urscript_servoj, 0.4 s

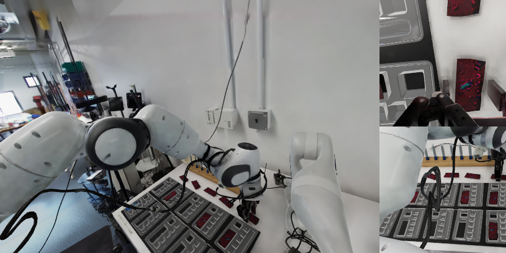R joints 1 60 -10 -79 13 138 73, 710 -88 13, -1 0 -100, 100 5 -1, 53. Camera 290 -402 644, 50 80 -34, 81 -57 -16
servoj([0.0172, 1.0537, -0.1743, -1.3820, 0.2320, 2.4134, 1.2827])
rq_move(99)

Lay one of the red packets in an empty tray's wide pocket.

servoj([0.0110, 1.0553, -0.1690, -1.3745, 0.2344, 2.4117, 1.2796])
rq_move(98)
